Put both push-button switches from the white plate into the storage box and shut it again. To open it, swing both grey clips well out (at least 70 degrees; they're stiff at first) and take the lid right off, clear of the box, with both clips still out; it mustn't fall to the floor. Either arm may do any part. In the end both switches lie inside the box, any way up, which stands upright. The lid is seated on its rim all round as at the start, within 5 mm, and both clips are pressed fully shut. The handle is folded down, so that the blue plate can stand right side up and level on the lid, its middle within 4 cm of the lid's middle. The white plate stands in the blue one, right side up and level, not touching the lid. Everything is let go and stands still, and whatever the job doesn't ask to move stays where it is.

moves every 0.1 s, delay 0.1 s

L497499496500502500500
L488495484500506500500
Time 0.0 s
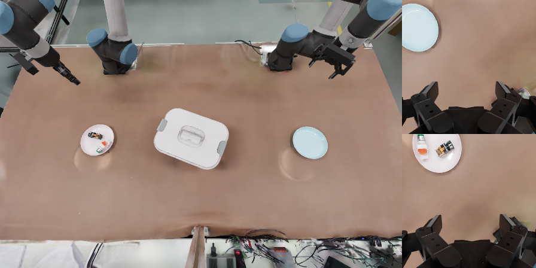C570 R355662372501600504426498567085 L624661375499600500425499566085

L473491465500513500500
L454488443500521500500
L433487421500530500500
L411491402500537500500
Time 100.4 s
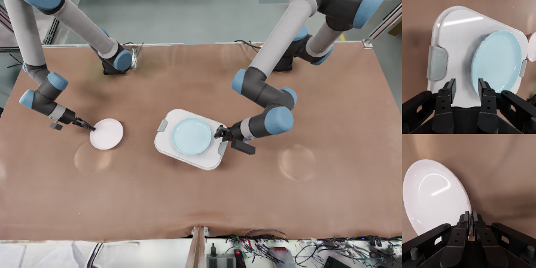C570 R343730339549586484419551529004 L517682309448585510417447518034

R499474498 L516476493
R499474498 L516476493
R499474498 L516476493
R499474497 L516476493
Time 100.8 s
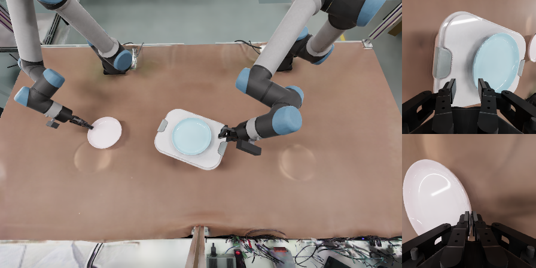C570 R343724339549586484419551529004 L521678307448585510417447518034

R499474497 L516476493
R500474497 L516476493
R500474497 L516476493
R500474498 L516476493
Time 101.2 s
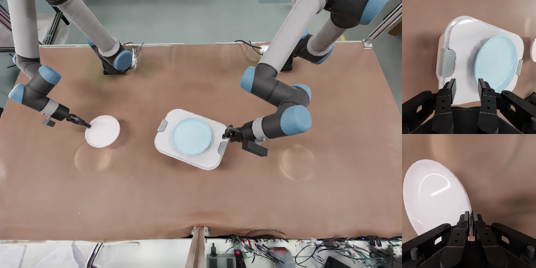C570 R343718338549586484419551529004 L524674305448585510417447518034

R501474498 L516476493
R501474498 L516476493
R501473497 L516476493
R502473497 L512480495
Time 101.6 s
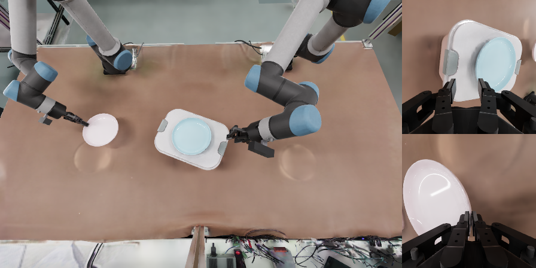C570 R344713338549586484419551529004 L528670304448585511417447518034

R502473497 L509484497
R502474497 L505488499
R503474497 L503491500
R503474497 L501492500
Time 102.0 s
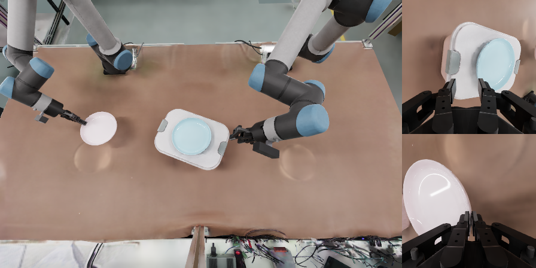C570 R345708338549586484419551529004 L530668303448585511417447518034

R504474497 L501492500
R504474497 L501493500
R505475497 L500495500
R503480497 L500497500
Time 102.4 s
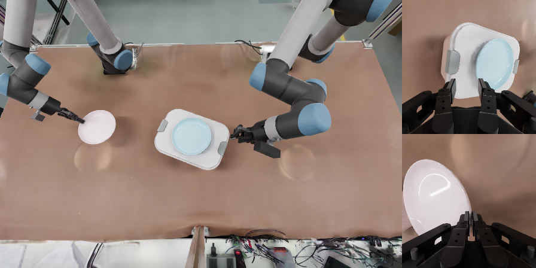C570 R346702338549586484419551529004 L530667303447584510417447518034

R504481497
R504482497
R504483497
R504483497
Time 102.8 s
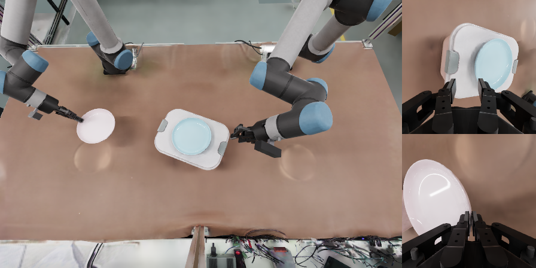C570 R347698338549586484419551529004 L530666303447584510418446518034

R504484497
R504485498
R503486498
R503487498
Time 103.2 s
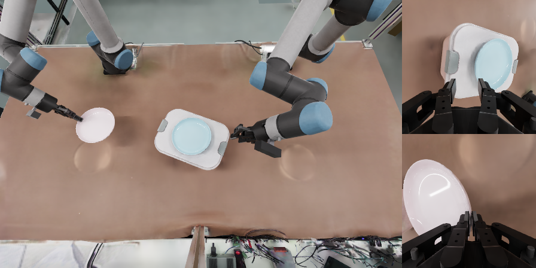C570 R348695338549586484419551529004 L530666303447584510418446518034

R503488497
R503489497
R503489497
R503490497
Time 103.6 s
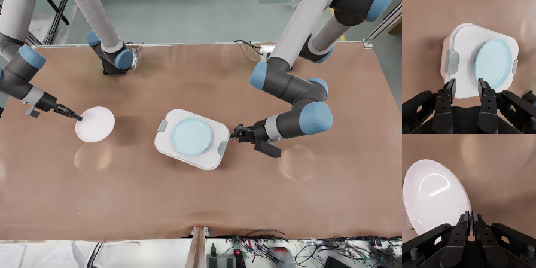C570 R349693337549586484419551529004 L530666303447584510418446518034

R503490498
R502492498
R502492498
R502493498
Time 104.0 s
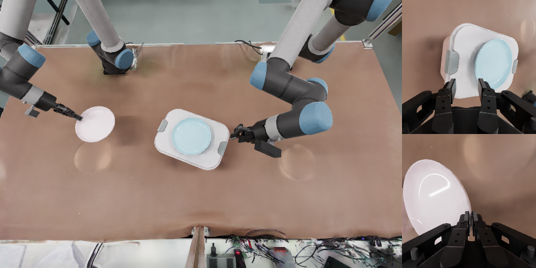C570 R350692337549586484419551529004 L530666303447584510418446518034

R501493498
R501493498
R501493498
R502493498
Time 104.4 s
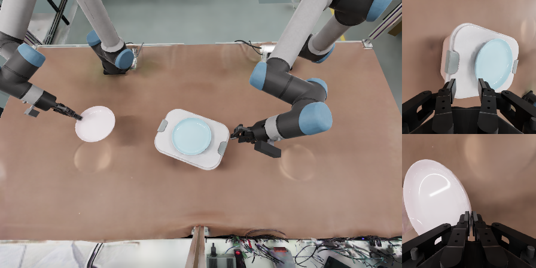C570 R351691337549586484419551529004 L530666303447584510418446518034

R502493497
R502493497
R502494497
R501494498
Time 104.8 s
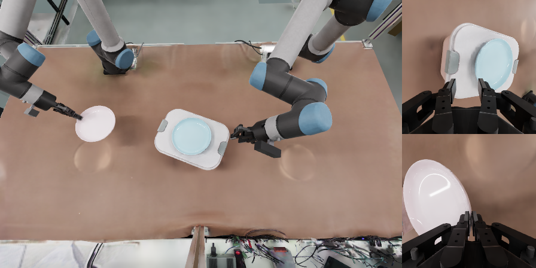C570 R352690337549586484419551529004 L530666303447584510418446518034

R501494498
R501494498
R500495498
R500495498
